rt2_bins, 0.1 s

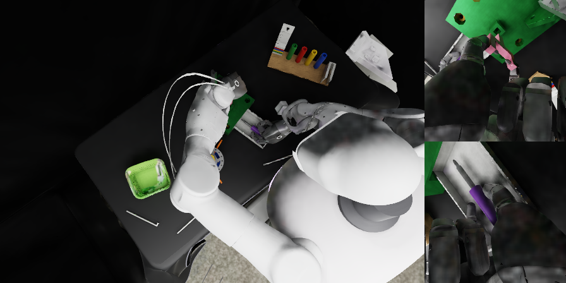R 355 -52 26, 71 26 -66, 28 -96 -8, 28, tips -43 -78 195, -41 -115 196, -22 -78 94, -2 -80 88, 17 -86 79. L 497 -14 157, 25 7 -97, 28 -96 0, 55, tips -57 65 193, -58 134 194, -27 82 91, -7 83 86, 12 89 76. Camera 222 258 1208, 16 -11 -98, -59 -81 -1

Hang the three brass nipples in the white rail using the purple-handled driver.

0 128 128 128 127 128 128 202 129 127 128 128 129 128 128 128 128 128 128 128 128 128 128 128 128 128 128 128 128 220 128 128 128 128 128 128 128 128 128 128 128 128 128 128 128
